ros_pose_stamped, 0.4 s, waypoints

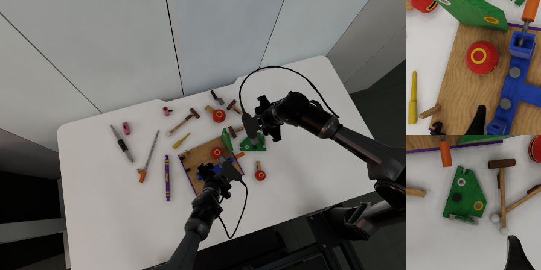R 385 -152 233, 26 1 -97, 97 2 26, 41. L 285 32 119, 42 -33 -85, -87 -42 -27, 64. Camera 197 119 916, 29 -10 -95, -33 -94 0
right_pose: {position: {x: 0.3846, y: -0.1524, z: 0.2325}, orientation: {x: 0.692, y: 0.710, z: 0.097, w: 0.089}}
right_gripper: {position: 0.0410}
left_pose: {position: {x: 0.2847, y: 0.0318, z: 0.1192}, orientation: {x: 0.795, y: -0.540, z: 0.276, w: 0.020}}
left_gripper: {position: 0.0635}

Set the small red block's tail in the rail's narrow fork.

right_pose: {position: {x: 0.3856, y: -0.1538, z: 0.2330}, orientation: {x: 0.694, y: 0.708, z: 0.097, w: 0.090}}
right_gripper: {position: 0.0415}
left_pose: {position: {x: 0.2276, y: -0.1171, z: 0.0589}, orientation: {x: 0.866, y: -0.482, z: 0.119, w: 0.055}}
left_gripper: {position: 0.0639}
